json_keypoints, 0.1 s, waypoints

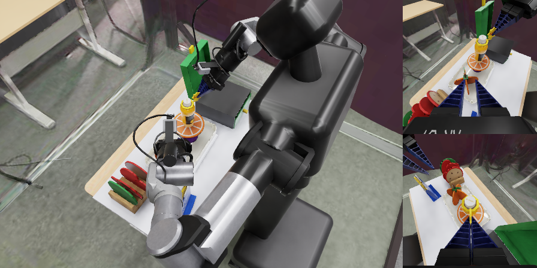R 370 -75 262, 36 61 -71, 86 -51 0, 4. L 334 140 259, 47 -67 -58, -82 -57 -1, 27. Camera -57 585 1182, 29 -47 -84, -85 -53 0
{"right": {"points": [326.9, -148.5, 346.8, 359.7, -69.0, 262.2, 380.3, -81.2, 262.1]}, "left": {"points": [278.1, 220.2, 328.6, 314.9, 126.5, 259.2, 353.8, 153.4, 259.5]}}

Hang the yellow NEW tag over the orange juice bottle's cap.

{"right": {"points": [326.9, -148.6, 346.8, 350.8, -63.9, 262.2, 389.1, -86.5, 262.1]}, "left": {"points": [278.0, 219.7, 329.0, 314.1, 125.7, 259.4, 353.6, 153.0, 259.6]}}
